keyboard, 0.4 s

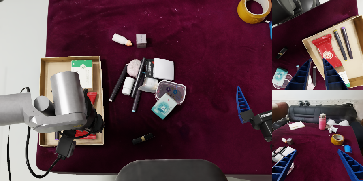R 335 905 224, -26 26 93, 96 1 27, 102. L -149 1016 131, 0 100 -6, -94 2 35, 28. Camera 1151, 0 97 23, 100 0 0

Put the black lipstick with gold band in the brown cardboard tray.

L> d6 f2 e2
